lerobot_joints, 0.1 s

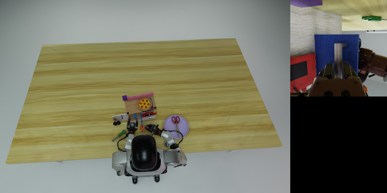R joints -2 -27 30 11 20 -15 36, 254 -16 111, 50 85 -17, -86 50 0, 11. L joints 9 4 -19 -2 5 5 9, 314 79 108, 97 -11 -23, 13 99 10, 43. Camera -110 -7 1299, 46 -1 -89, -4 -100 -1
{"right_j1.pos": -1.8, "right_j2.pos": -27.1, "right_j3.pos": 30.2, "right_j4.pos": 10.8, "right_j5.pos": 20.0, "right_j6.pos": -15.3, "right_j7.pos": 35.8, "right_grip.pos": 14, "left_j1.pos": 9.3, "left_j2.pos": 3.5, "left_j3.pos": -18.8, "left_j4.pos": -1.7, "left_j5.pos": 4.9, "left_j6.pos": 5.1, "left_j7.pos": 8.9, "left_grip.pos": 54}

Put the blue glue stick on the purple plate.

{"right_j1.pos": -1.8, "right_j2.pos": -27.1, "right_j3.pos": 30.2, "right_j4.pos": 10.8, "right_j5.pos": 20.0, "right_j6.pos": -15.3, "right_j7.pos": 35.8, "right_grip.pos": 0, "left_j1.pos": 7.8, "left_j2.pos": 1.7, "left_j3.pos": -20.1, "left_j4.pos": -0.6, "left_j5.pos": 1.4, "left_j6.pos": 5.9, "left_j7.pos": 10.4, "left_grip.pos": 55}
